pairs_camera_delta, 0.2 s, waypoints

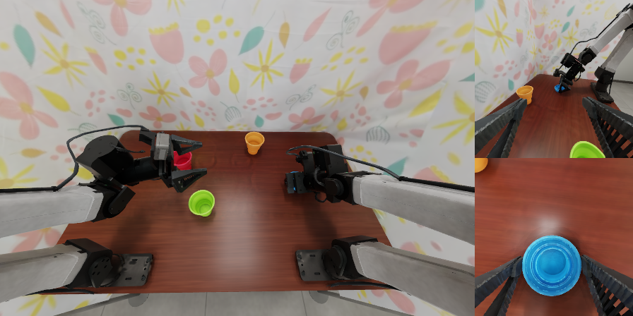R 229 85 574, -9 11 99, 99 -9 10, 77. L -100 0 400, 96 -20 18, 27 77 -57, 80. Camera 530, 2 -59 -81

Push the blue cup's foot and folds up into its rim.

R: position x=+2 y=+3 z=+2 rotation rx=-0.9 ry=+0.6 rz=-0.4 grip=-40 | L: position x=+0 y=+0 z=+0 rotation rx=+0.2 ry=-0.3 rz=-0.2 grip=+1
